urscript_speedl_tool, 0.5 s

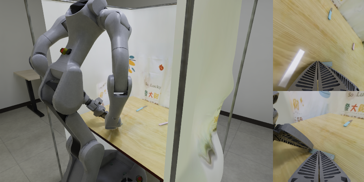R -164 681 1136, -4 53 85, 100 0 4, 0. L -197 679 1168, 66 73 18, 74 -59 -32, 0. Camera 702, 0 34 94, 100 0 0

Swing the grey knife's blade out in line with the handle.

speedl(in_tool([-0.003, 0.000, 0.004, 0.00, 0.00, 0.00]), a=5) # right
rq_move(255) # right
speedl(in_tool([0.001, 0.000, 0.000, 0.00, 0.00, 0.00]), a=5) # left
rq_move(255) # left
